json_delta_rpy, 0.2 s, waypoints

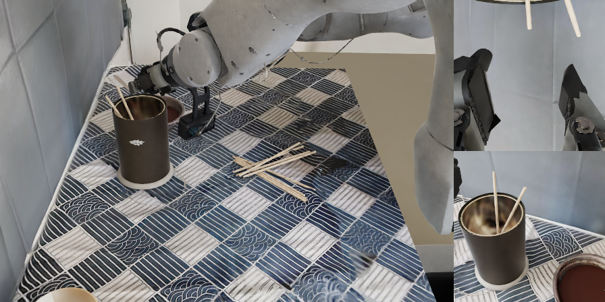R 487 -205 263, 91 40 -5, 40 -92 0, 120. L 571 -51 235, 58 -61 -55, 72 69 0, 45. Camera 408 778 668, 1 -82 -57, -100 -2 1

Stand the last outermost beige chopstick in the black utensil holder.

{"right": {"grip": 1.00}, "left": {"position": {"x": -21.5, "y": 24.8, "z": 29.8}, "rotation": {"roll": 0.0, "pitch": -0.1, "yaw": 0.4}, "grip": 0.72}}
